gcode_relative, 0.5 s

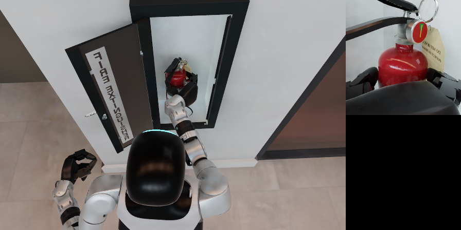R 478 -12 955, 83 54 -13, 55 -83 7, 74, tips -16 41 135, -18 127 129, -48 46 58. L 156 254 871, 40 -91 1, 91 40 3, 0, tips -1 79 122, 0 84 127, 45 45 60. Camera -153 -46 1743, 51 4 -86, 8 -100 0

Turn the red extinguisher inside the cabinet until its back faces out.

T1 G91 G1 X-9.8 Y-10.2 Z0.2 A0.1 B0.0 C36.7 S54.2
